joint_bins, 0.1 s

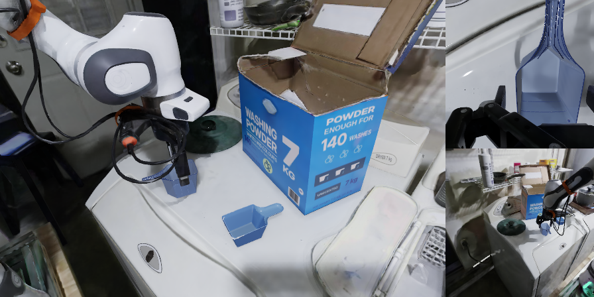R joints -3 -10 0 -151 -1 141 22, 416 -20 55, -1 0 -100, 40 92 0, 88. Camera 197 -455 441, 52 64 -57, 73 -68 -9

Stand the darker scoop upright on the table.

128 128 128 128 128 128 128 255
